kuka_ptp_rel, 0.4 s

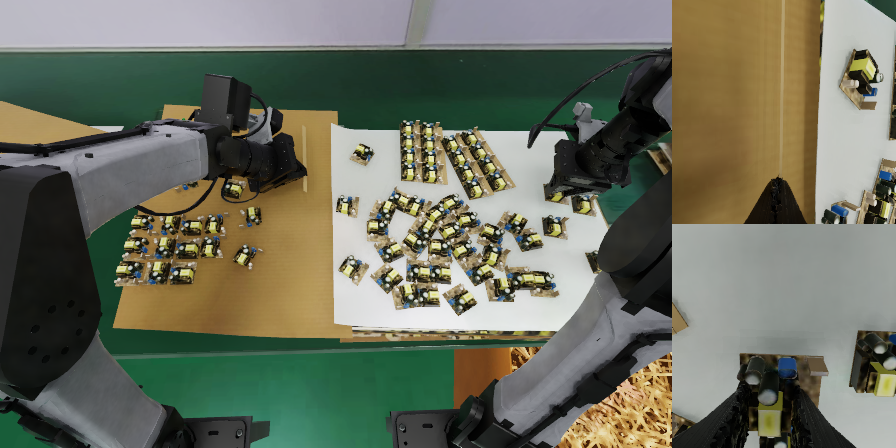R joints -32 121 106 -68 -2 -17, 375 -430 47, 12 -3 -99, -25 -97 0, 23. L joints -12 108 72 -19 30 -29, 433 31 39, 38 -59 -71, -2 -77 64, 1. Camera 45 -18 523, 49 -2 -87, -3 -100 1

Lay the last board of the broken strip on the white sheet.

R: PTP_REL {A1 0.06, A2 0.20, A3 -2.12, A4 2.16, A5 -0.06, A6 -0.02}
R: GRIP(0.0)
L: PTP_REL {A1 0.02, A2 1.30, A3 -1.81, A4 3.03, A5 -0.02, A6 0.04}
L: GRIP(0.0)
